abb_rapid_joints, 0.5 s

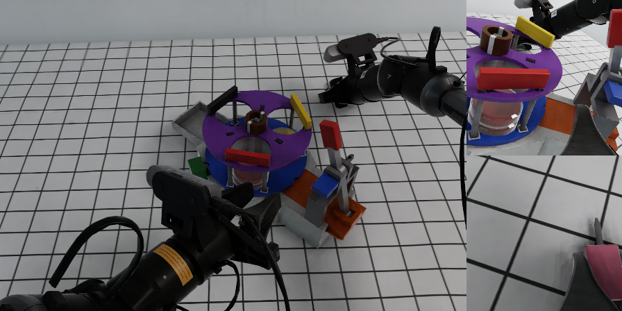R joints 10 148 -123 13 25 -19, 645 -155 14, 67 25 -70, 35 -94 0, 38. L joints -46 89 -25 -4 -47 -15, 295 22 164, 73 -66 -19, -59 -75 31, 34. Camera 17 48 581, 64 1 -77, -1 -100 -2
T_ROB_R: MoveAbsJ [10.2,148.5,-123.0,13.2,24.8,-18.8], vmax, fine, tool0;
T_ROB_R: g_MoveTo 37.8;
T_ROB_L: MoveAbsJ [-46.1,89.4,-25.0,-4.3,-46.7,-15.0], vmax, fine, tool0;
T_ROB_L: g_MoveTo 34.4;

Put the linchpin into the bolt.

T_ROB_R: MoveAbsJ [10.5,148.4,-122.9,13.1,25.2,-18.6], vmax, fine, tool0;
T_ROB_R: g_MoveTo 0.0;
T_ROB_L: g_MoveTo 35.3;
